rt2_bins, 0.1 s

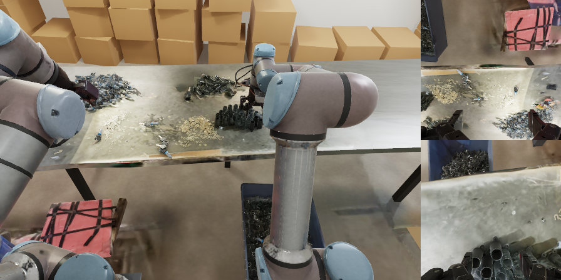R 686 -210 88, 0 0 -100, 10 99 0, 67. L 374 355 423, 49 -3 -87, 2 100 -2, 88. Camera -212 31 873, 69 -4 -72, -5 -100 0

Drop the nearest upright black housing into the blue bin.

0 128 128 128 128 128 129 165 128 128 128 128 128 128 0
